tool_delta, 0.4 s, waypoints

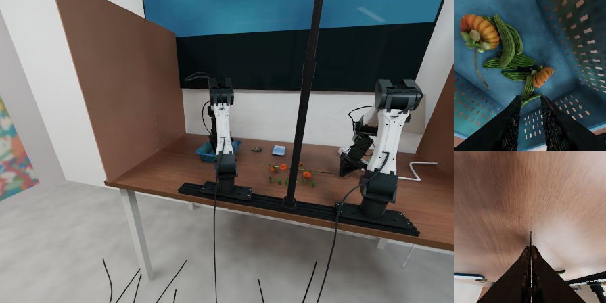R 553 438 778, -31 95 5, -16 0 -99, 1. L -54 410 989, 0 100 -2, 54 -2 -84, 32. Camera 459, 0 38 92, 100 0 0

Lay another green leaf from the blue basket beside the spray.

R500500500500500500499 L499496518500500499501
